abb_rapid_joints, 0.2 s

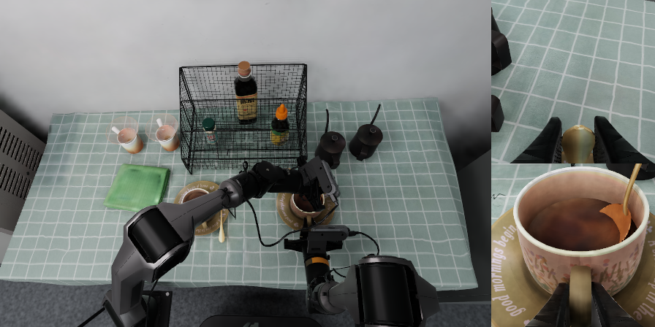R joints 85 106 -16 90 -62 -6, 207 -141 52, 87 -3 -49, -3 -100 1, 11. L joints -49 118 -82 -85 26 98, 284 -191 146, 15 -82 -55, -98 -20 3, 16. Camera 0 -2 873, 43 3 -90, -2 -100 -5
T_ROB_R: MoveAbsJ [84.8,105.9,-16.3,90.0,-62.0,-5.6], vmax, fine, tool0;
T_ROB_R: g_MoveTo 11.0;
T_ROB_L: MoveAbsJ [-49.3,118.4,-82.1,-84.9,25.9,97.9], vmax, fine, tool0;
T_ROB_L: g_MoveTo 16.3;

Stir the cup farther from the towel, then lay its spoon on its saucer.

T_ROB_R: g_MoveTo 0.0;
T_ROB_L: MoveAbsJ [-50.5,115.3,-75.9,-90.8,24.0,104.8], vmax, fine, tool0;
T_ROB_L: g_MoveTo 0.0;
